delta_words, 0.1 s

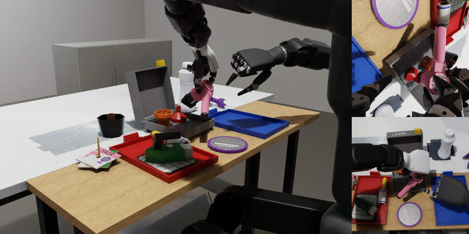R 172 208 957, -66 75 -4, -67 -61 -43, 53, tips 21 60 204, 18 131 202, 3 69 135, -20 76 137, -43 84 138. L 79 214 975, -9 100 0, 56 5 83, 41, tips 6 82 186, 9 144 182, 20 97 133, 42 104 129, 65 111 125. Camera 349, 0 29 96, 100 0 0

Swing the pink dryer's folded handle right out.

R right 14 down 3 away 34 tipnear 5 cw 2 tipright 3 open 6t500500500i500500500l500500500 L right 11 up 12 near 25 tipaway 2 cw 8 close 41t500500500i500500500l500500500
